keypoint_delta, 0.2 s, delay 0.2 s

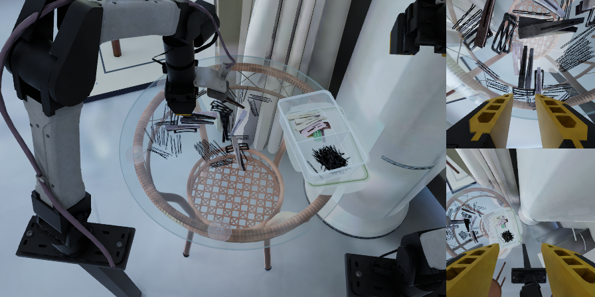R 312 386 439, 7 89 45, 99 -3 -11, 60. L -86 636 537, -1 100 0, 0 0 -100, 32. Camera 695, 0 84 55, 100 0 0

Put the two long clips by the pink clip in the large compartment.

R500500500504500500495501501 L497510500500499498502500498
